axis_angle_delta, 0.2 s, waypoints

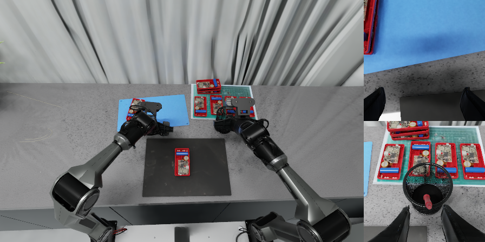R 351 -193 173, 74 1 -68, 3 -100 1, 31. L 364 114 89, 53 -5 -84, -9 -100 0, 80. Camera -95 18 821, 56 -2 -83, -1 -100 2

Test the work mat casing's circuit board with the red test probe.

right position: 0.0 0.0 0.0; rotation: -0.54 0.68 0.49 0.2; gripper: 3.1
left position: 5.7 4.7 0.6; rotation: 0.90 0.44 0.02 1.1; gripper: 8.0
